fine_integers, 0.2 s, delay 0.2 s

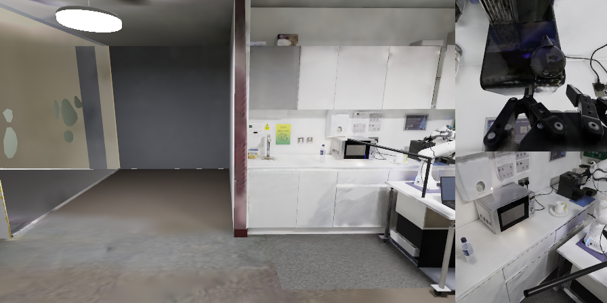R -315 -466 256, 6 -79 -60, 100 5 3, 63. Camera 2028 2629 789, 2 -98 -21, -100 -2 0
-31471,-46639,25555,16303,16808,-7764,6259

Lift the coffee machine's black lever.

-32259,-46787,25368,16345,17096,-8088,224
